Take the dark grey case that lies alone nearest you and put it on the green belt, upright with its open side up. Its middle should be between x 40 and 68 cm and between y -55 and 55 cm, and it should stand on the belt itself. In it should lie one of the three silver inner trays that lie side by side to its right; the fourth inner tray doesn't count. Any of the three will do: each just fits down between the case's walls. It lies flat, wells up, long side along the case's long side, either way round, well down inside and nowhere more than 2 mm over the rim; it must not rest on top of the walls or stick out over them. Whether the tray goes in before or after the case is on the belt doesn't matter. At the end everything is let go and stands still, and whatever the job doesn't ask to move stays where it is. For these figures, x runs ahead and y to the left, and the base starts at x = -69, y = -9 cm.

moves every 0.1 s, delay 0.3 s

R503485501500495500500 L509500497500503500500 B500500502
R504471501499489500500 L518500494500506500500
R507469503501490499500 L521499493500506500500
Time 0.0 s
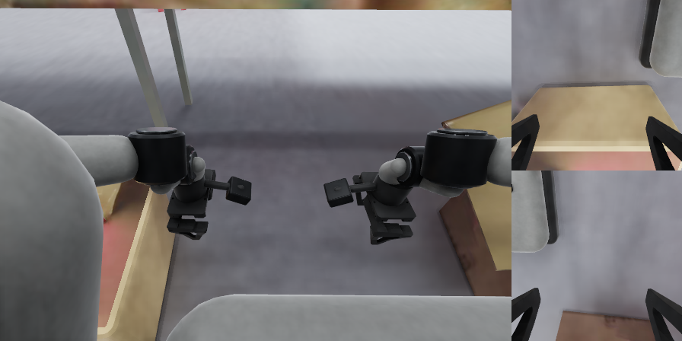C546 R554614324498600502499498600089e611528270 L467615327500600504498504400089e412529272

R508468504501491499500e496470482 L520498494500505500500
R507466501499490500500e495468480 L518497495500505500500e509492511
R510460505501491499500 L520497493499506500500e511490512
R507473504501495499500 L513495500501504500500
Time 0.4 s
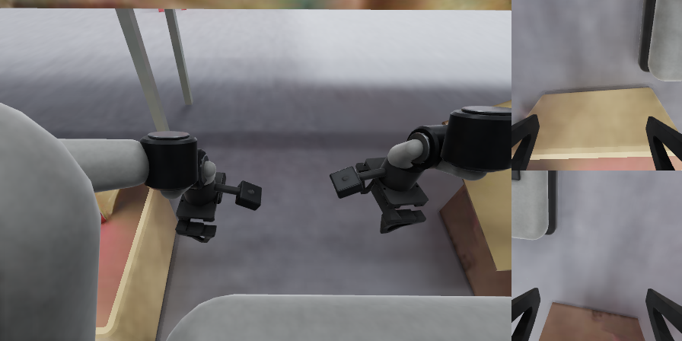C546 R555604325497600502485498599089e611521265 L472615326500600504493504400089e413530275

R506476500499494500500 L513494500502504500500
R505471498498491500500 L515495496501505500500
R510462504501491499500 L519494494500506500500
R507475502500495500500e494484486 L515494497500505500500e509491509
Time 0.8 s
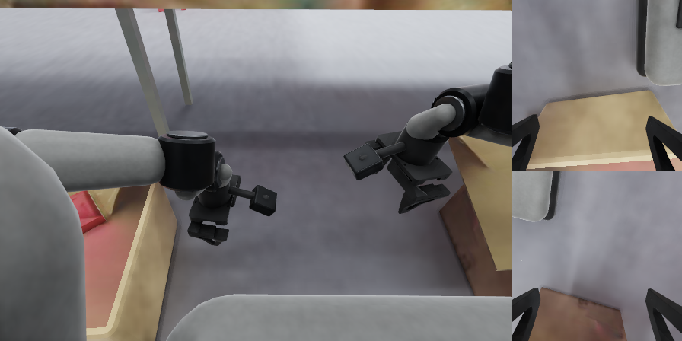C546 R557592326498600502473498596089e610512258 L478614323500600503486503401089e416528278

R506477500499494500500e493486488 L513494496500505501500e510488509
R504468503500491500500 L515492497501505501500
R504460505501489499500 L519489496501506500500
R505476501500494500500 L513494494499504500500
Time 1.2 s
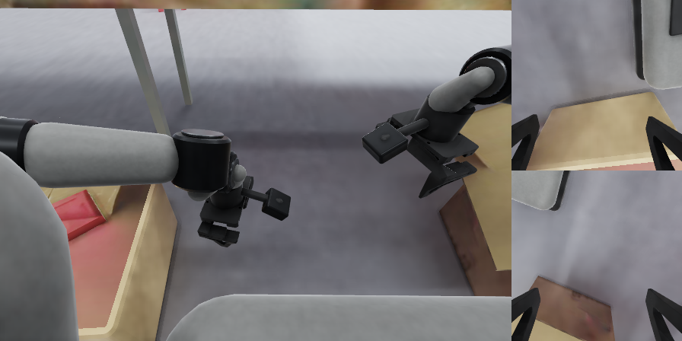C546 R560581327498600500463499593089e609506253 L484612322500600504479503402089e418527281

R507477500500495500500 L512493492499504500500
R505470500499491500500 L514490492499504501500e511486507
R508462503500490500500 L519487491499506501500e514483508
R506476501500494500500 L514489497501504500500
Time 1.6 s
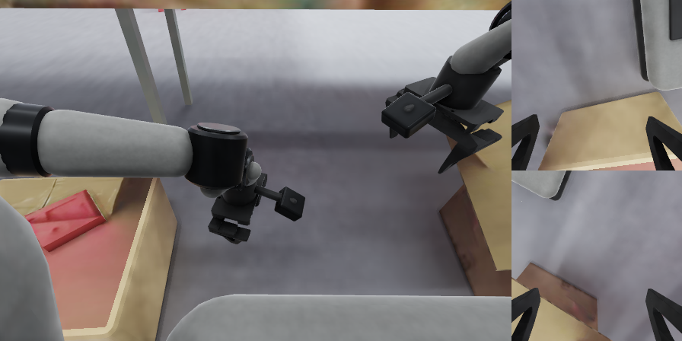C546 R561569328498600501451498587089e607503250 L490609322500600506473505404089e421524284

R505478500499494500500 L511489498501504500500
R505471500499491500500 L514486495500505500500
R507463504500491500500 L518483493499506500500
R503477501499493500500 L513488494499504500500e511485503
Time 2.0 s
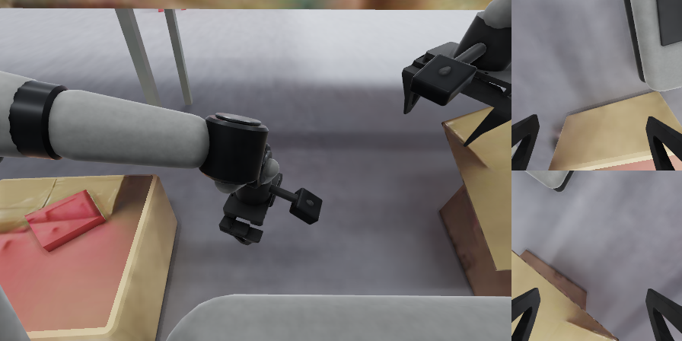C546 R563557329498600501441498581089e607501248 L495605319499600505467505406089e425520287

R504470501499490500500 L515482493500505500500e513479502
R507454502499485499500e478478502 L521473494501508501500
R508445506501484500500e453458499 L527465493501510501500
R507440505502482498500e425443501 L528463490500510500500
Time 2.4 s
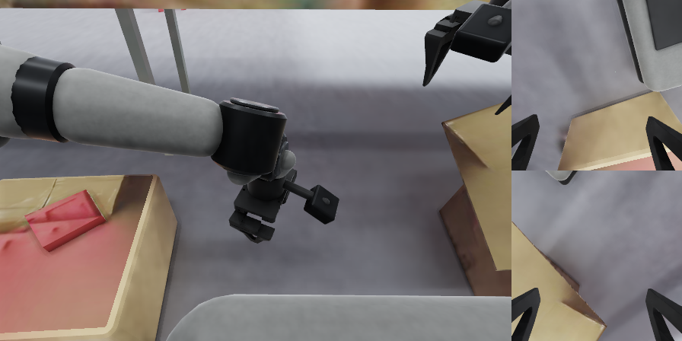C546 R566545330499600501432499573089e605499248 L501600317500600504461504408089e428516288

R505430507505479496500e399438509 L526464489499510500500
R508425508508479494500e396439516 L524464490499509501500e518467499
R514424510514479491500e421446514 L524464490500509501460e520460501
R511441511513490491500e449462504 L504489498501502501460
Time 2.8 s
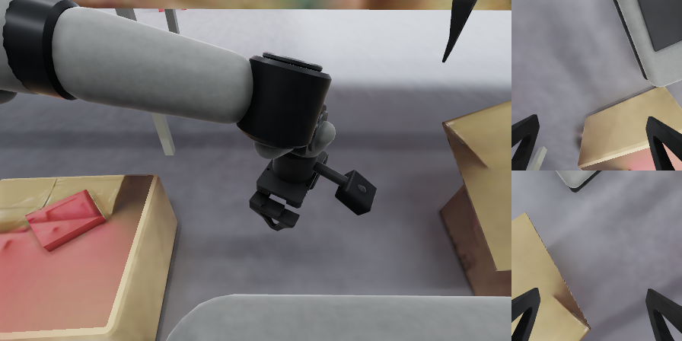C546 R568535330493599493420498560089e594490251 L510586315500600506450505413089e434508289

R500447509510490494500e473471503 L504488498500502500473
R496470503504486498500 L512477493499505501493
R504484502497491499500 L514474497500505500500
R506479502499491499500 L515471495500506500500e515462503
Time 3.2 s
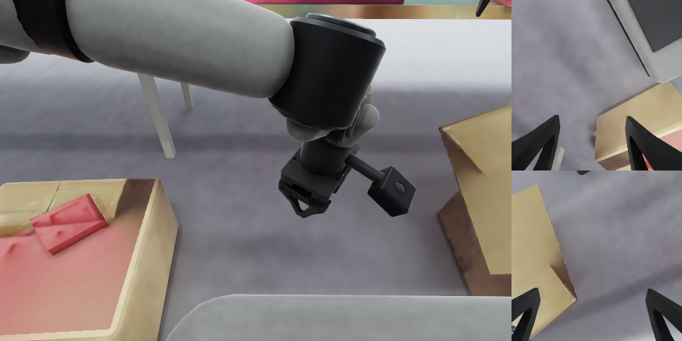C546 R571522332498600501411498545089e573479255 L517582312500600506443504418050e440502290

R504483501498493499500 L508481497500503501500e512465503
R504476502498491500500 L514472495501506500500
R504474502503488499500 L517466492499508501500
R504478501500491499500 L512474496500505501500
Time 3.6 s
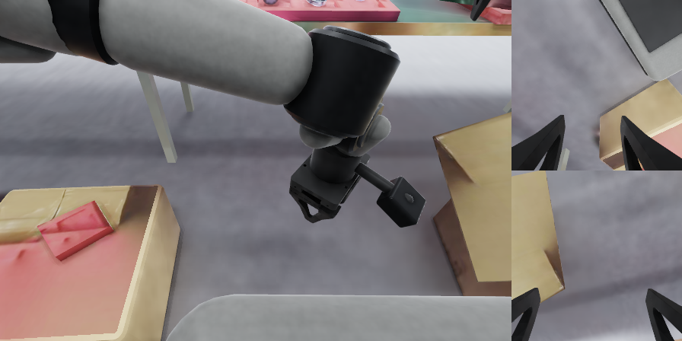C546 R572524333500600502405499530089e572480259 L521584311500600505438504422046e443503292

R507489498495497501500 L505486499
R507487499498494500500 L507481496500504500500e511468504
R504485500498493500500 L508481497499504500500e511469504
R505478500501493501500 L513471497501506500500
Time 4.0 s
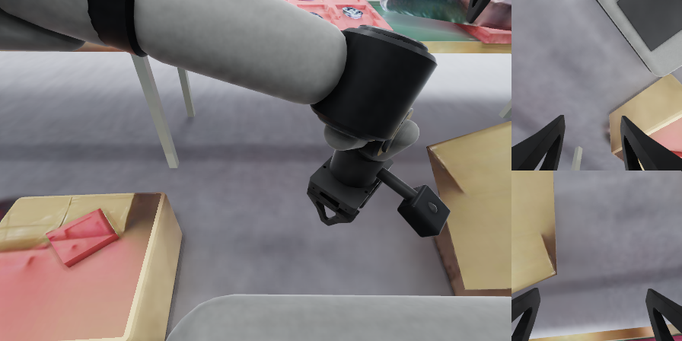C546 R572525334501600504402500518089e575482260 L527584309500600506432504427046e448501294

R507484500497493501500 L507480496500503501500
R506482499501493500500 L511473495500505500500
R506486499499494500500 L508480498500504500500
R506490499495496501500 L504489499
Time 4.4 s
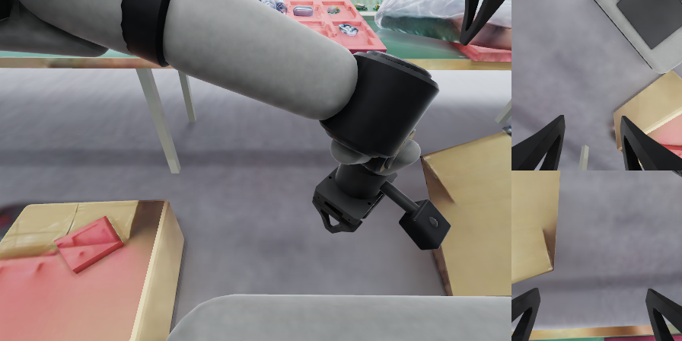C546 R573530335501600504400501508089e582485262 L530588308500600506428504431046e452502296

R507484500497499500500 L507481496500504501500
R505485500496498500500 L507482495499504500500
R505475501 L513471497500506500500
R506472500500500500500 L514465496500507500500e512463500
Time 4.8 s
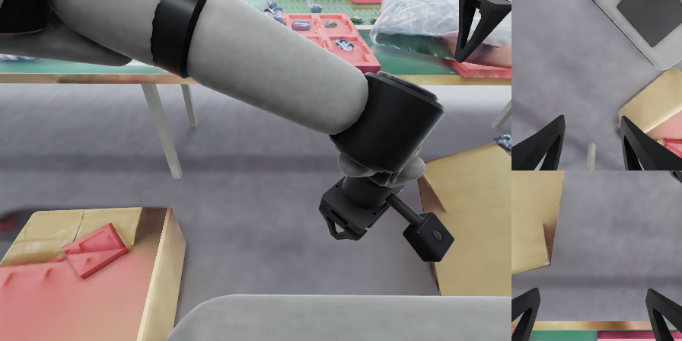C546 R574536335500600502400500501089e587488263 L532593307500600506425503434046e455504298

R506478500498499500500 L510474496500505500500
R506475501 L511470498501505500500
R505473501499501500500 L512465496500507501500
R505477501499499500500 L508474495500506501500
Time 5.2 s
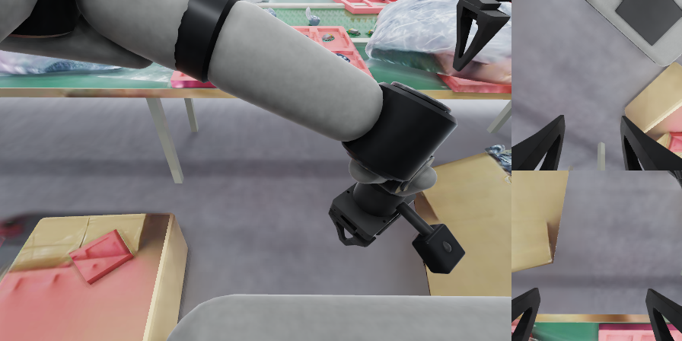C546 R576538336500600502400500501089e589490265 L537594306500600506420504441046e459504299

R506475501 L510471498501506500500
R507472500 L511465496500507501500
R507468501501502500500 L513459496500509501500
R506476501498499500500 L509471498501506500500
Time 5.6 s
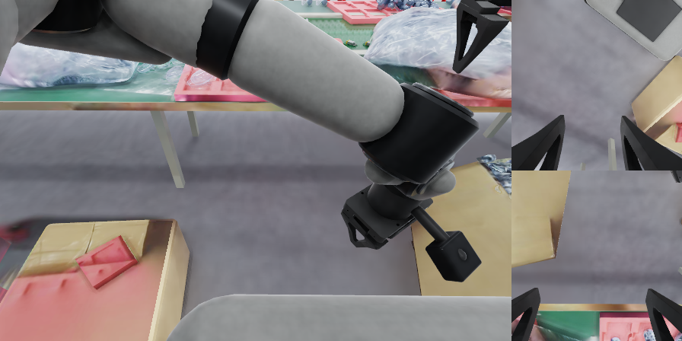C546 R577540337500600502400500500089e590491265 L541594305500600506415503447046e463504300

R507475501 L507472499501505500500
R506473500499501500500 L508466497500507501500
R506478500497499500500 L508473498500505500500
R505488500497499500500 L503486499
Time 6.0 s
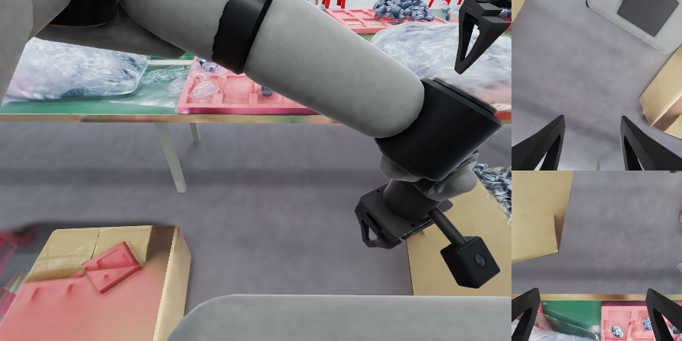C546 R578540338500600503400500501089e591492266 L545592304500600506411503455046e466503300

R504496499497499500500 L499496499
R502499498 L500497499e499500501
R501498499 L501498501e498503500
hold
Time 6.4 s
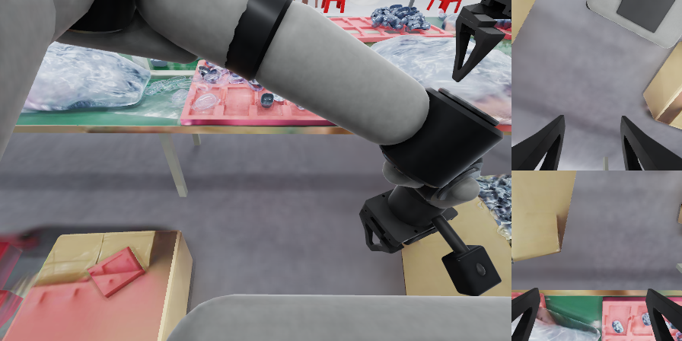C546 R580544338500600501400500501089e593494267 L547595303500600506408502460046e468505301

hold
hold
hold
B505500500
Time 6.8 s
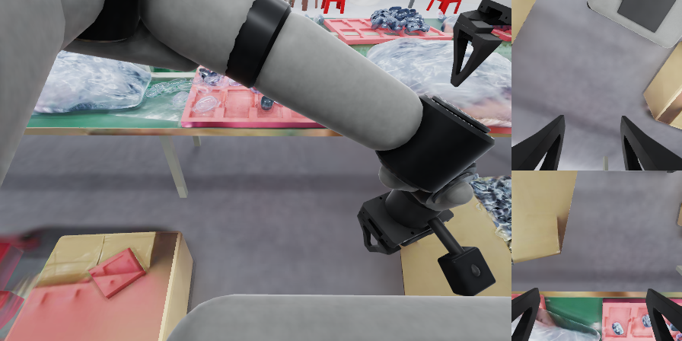C546 R580545338500600500400500500089e593495268 L547596303501600506408503460046e468506302

B510499500
B515499500
B518498500
B519498500
B519497500
B519497500
B519497500
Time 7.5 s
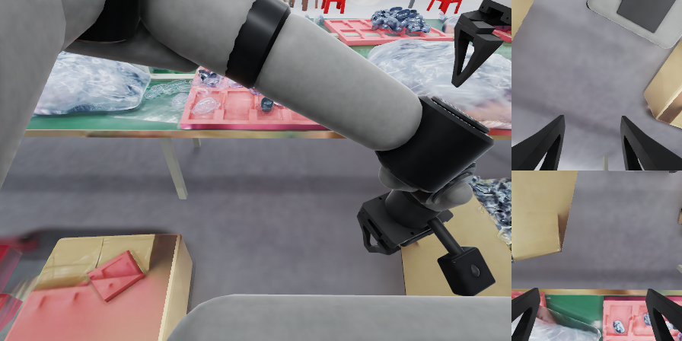C546 R580545338501600500400501500089e593495268 L547596303500600506409503460046e468506302

B519497500
B519498500
B520498500
B520498500
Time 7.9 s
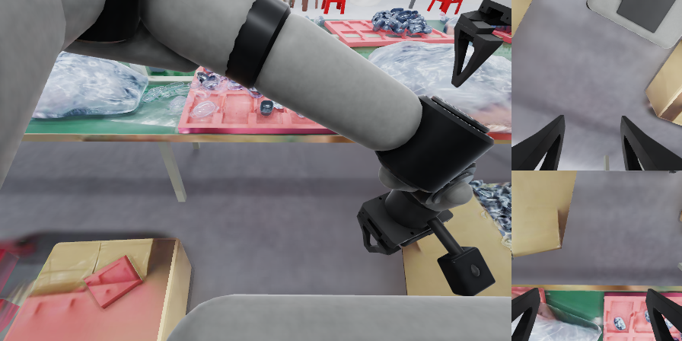C546 R580545338501600500400501500089e593495268 L547596303500600506409503460046e468506302

B520497500
B519497500
B519497500
B519497500
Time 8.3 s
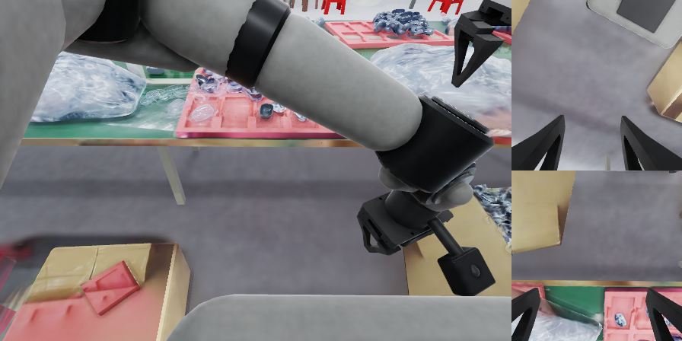C546 R580545338501600500400501500089e593495268 L547596303500600506408503460046e468506301

B519497500
B519497500
B519497500
B519497500
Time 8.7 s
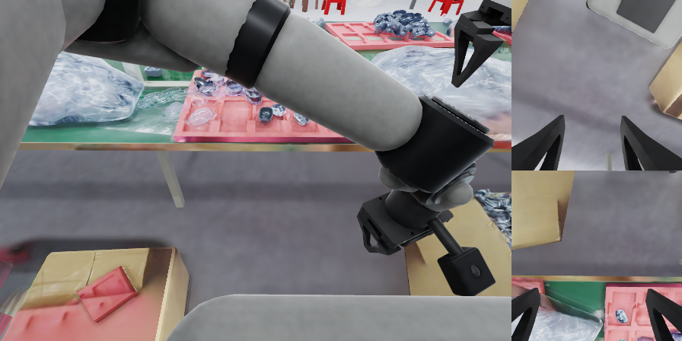C546 R580545338501600500400501500089e593495268 L547596303500600506408503460046e468506302

B519497500
B519497500
B519498500
B519498500
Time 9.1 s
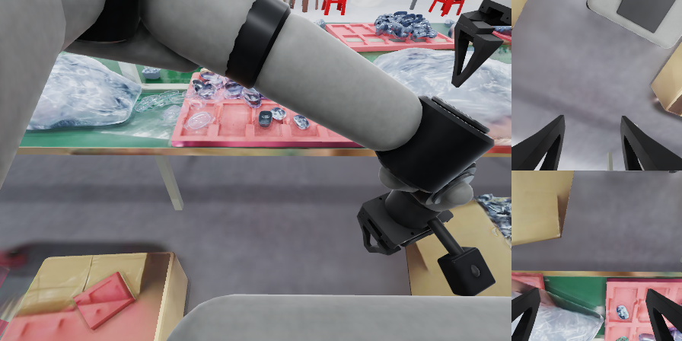C546 R580545338501600500400501500089e593495268 L547596303500600506408503460046e468506302

B519498500
B519497500
B519497500
B519497500
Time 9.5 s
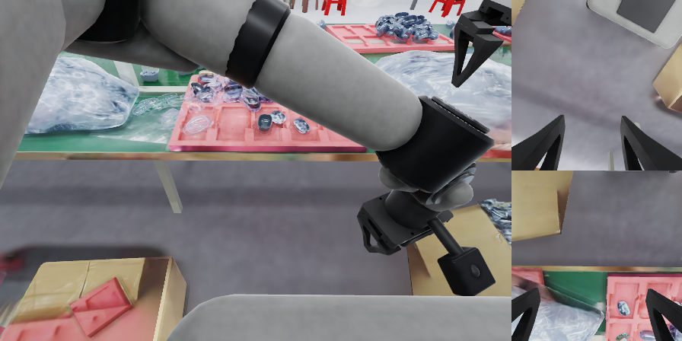C546 R580545338501600500400501500089e593495268 L547596303500600506408503460046e468506302

B519497500
B519497500
B519497500
B519497500
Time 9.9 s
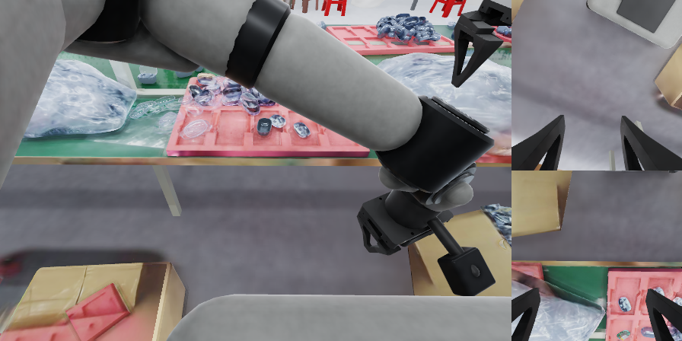C546 R580545338501600500400501500089e593495268 L547596303500600506408503460046e468506302

B519497500
B519497500
B519498500
B519498500
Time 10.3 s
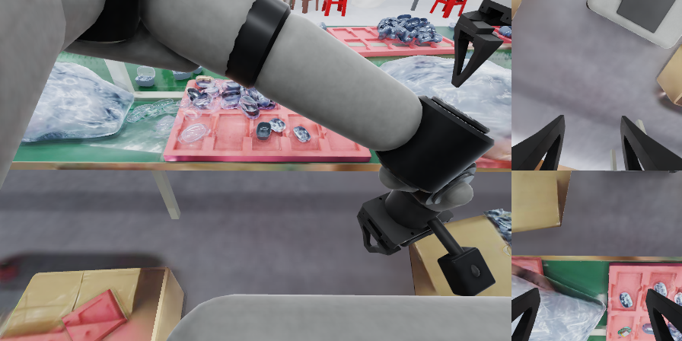C546 R580545338501600500400501500089e593495268 L547596303500600506408503460046e468506302

B519498500
B519497500
B519497500
B519497500
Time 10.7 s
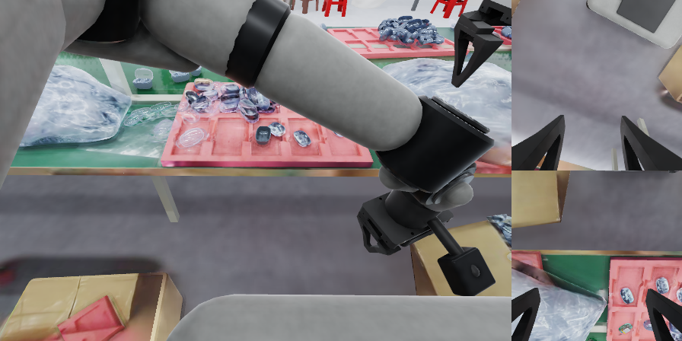C546 R580545338501600500400501500089e593495268 L547596303500600506408503460046e468506302

B519497500
B519497500
B519497500
B519497500
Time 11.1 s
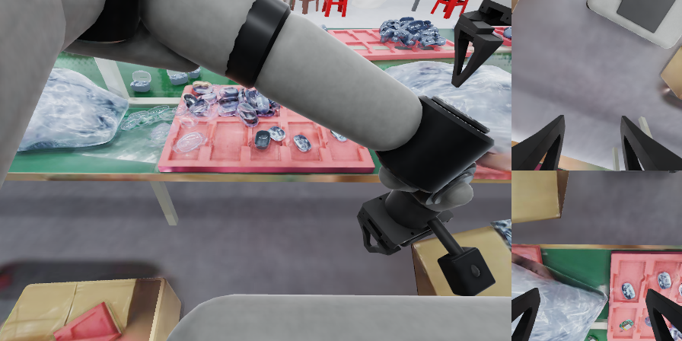C546 R580545338501600500400501500089e593495268 L547596303500600506408503460046e468506302

B519497500
B519497500
B520498500
B520498500
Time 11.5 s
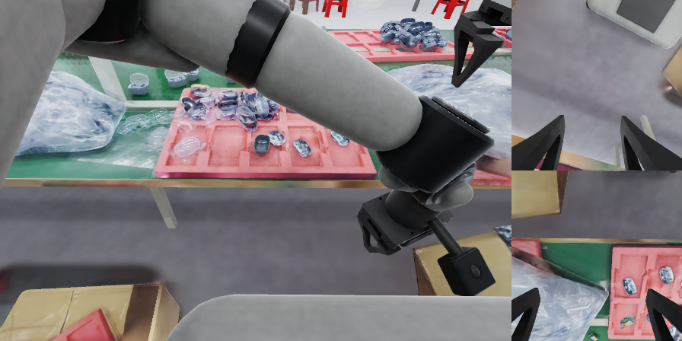C546 R580545338501600500400501500089e593495268 L547596303500600506408503460046e468506302

B520498500
B519497500
B519497500
B519497500
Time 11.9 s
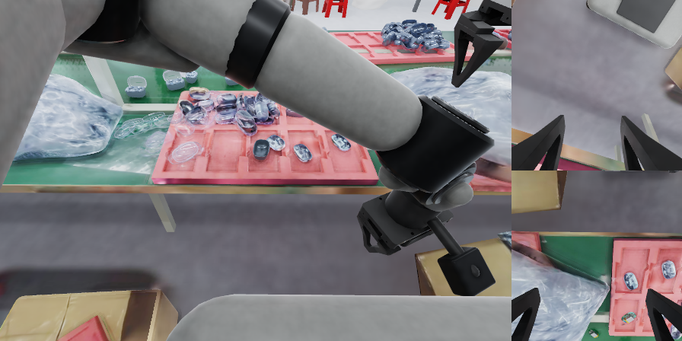C546 R580545338501600500400501500089e593495268 L547596303500600506408503460046e468506302

B519497500
B519497500
B519497500
B519497500
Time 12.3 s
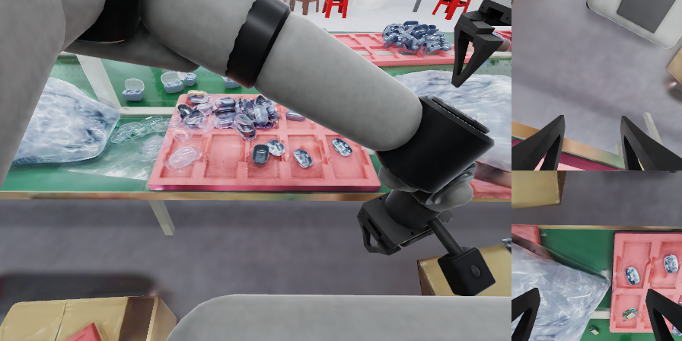C546 R580545338501600500400501500089e593495268 L547596303500600506408503460046e468506302

B519497500
B519498500
B519498500
B519498500
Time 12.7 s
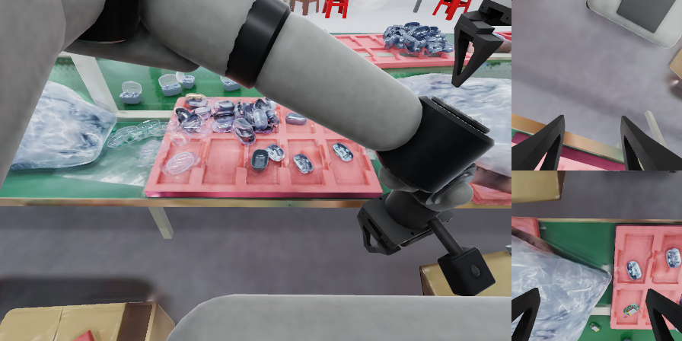C546 R580545338501600500400501500089e593495268 L547596303500600506408503460046e468506302

B519497500
B519497500
B519497500
B519497500
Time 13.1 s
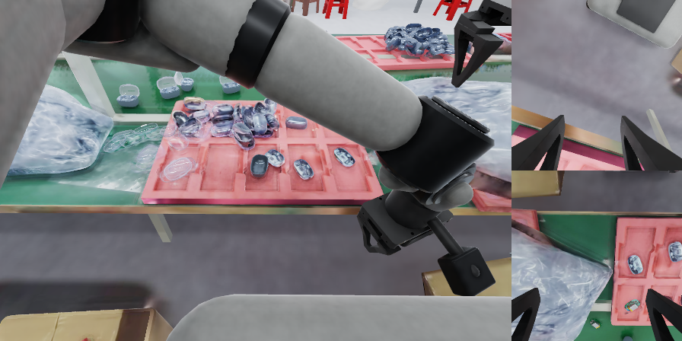C546 R580545338501600500400501500089e593495268 L547596303500600506408503460046e468506302

B519497500
B519497500
B519497500
B519497500
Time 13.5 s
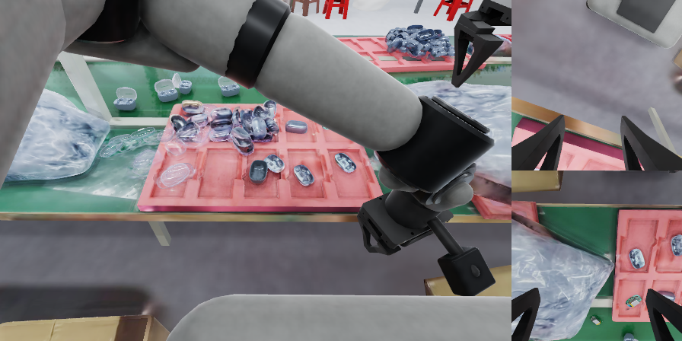C546 R580545338501600500400501500089e593495268 L547596303500600506408503460046e468506302

B519497500
B519497500
B519498500
B519498500
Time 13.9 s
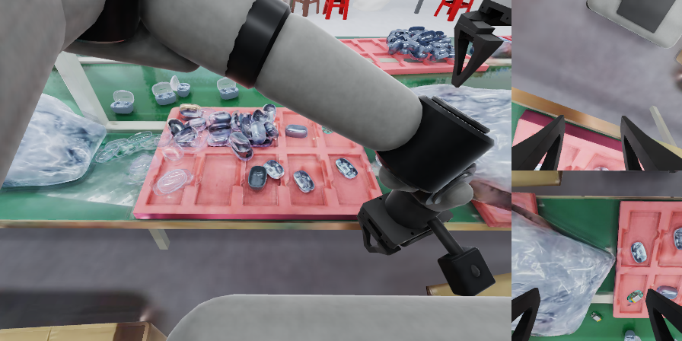C546 R580545338501600500400501500089e593495268 L547596303500600506408503460046e468506302

B519498500
B519497500
B519497500
B519497500
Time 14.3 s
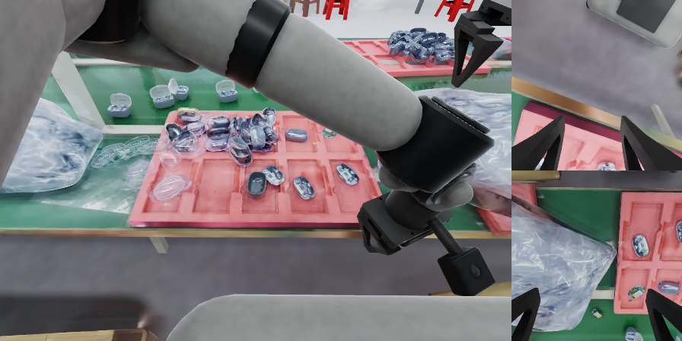C546 R580545338501600500400501500089e593495268 L547596303500600506408503460046e468506302

B519497500
B519497500
B519497500
B519497500
